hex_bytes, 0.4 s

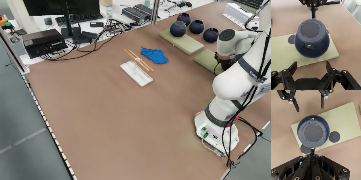R 795 610 879, 0 100 0, -39 0 92, 0. L 655 667 810, 51 81 29, 49 0 -87, 88. Camera 764, 7 76 65, 100 -9 0

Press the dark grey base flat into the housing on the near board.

84B804813800800800FFF800800800800800800001
